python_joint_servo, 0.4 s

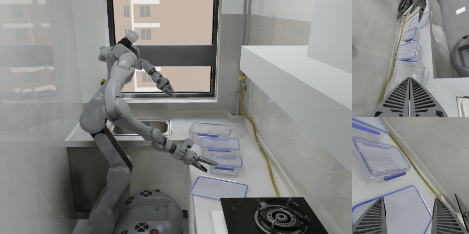R joints -74 -71 -32 -115 22 -16 -35, 483 -336 109, 87 0 -49, 37 -66 65, 119. L joints 136 34 -63 -128 2 -36 -37, 281 341 330, 62 -49 -61, -73 -7 -69, 0. Base. Camera 260 -1877 978, 2 94 -34, 100 -2 0
right.servo_j([-1.285, -1.239, -0.558, -2.015, 0.377, -0.271, -0.605])
right.gripper.move(0.119)
left.servo_j([2.375, 0.586, -1.103, -2.242, 0.030, -0.636, -0.651])
left.gripper.move(0.000)
base.move(0.000, 0.000, 0.000)

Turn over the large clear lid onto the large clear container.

right.servo_j([-0.917, -1.128, -0.799, -2.069, 0.039, -1.002, -0.293])
right.gripper.move(0.120)
